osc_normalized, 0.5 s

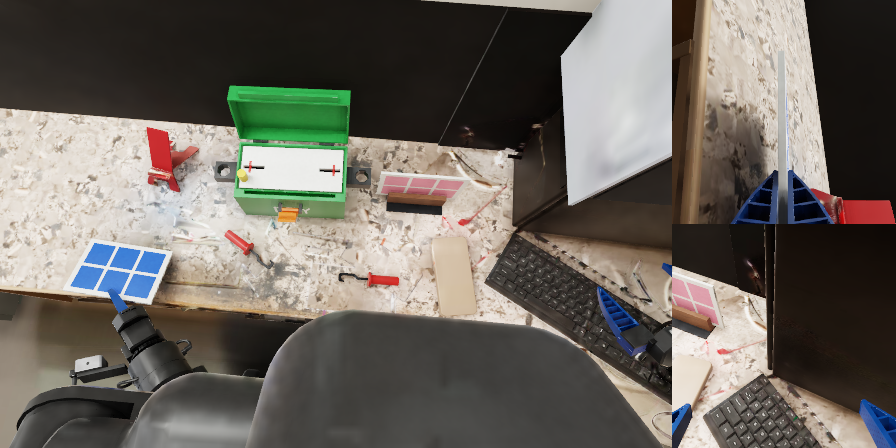R 242 -414 268, 74 32 -59, 41 -91 2, 102. L 177 444 65, 68 70 -23, 37 -5 93, 5. Camera 125 17 914, 26 2 -97, 8 -100 0

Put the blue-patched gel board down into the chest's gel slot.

[0.000, 0.000, 0.000, 0.000, 0.000, 0.000, -1.00, 0.225, -0.342, 0.313, 0.456, -0.128, -0.312, 1.00]
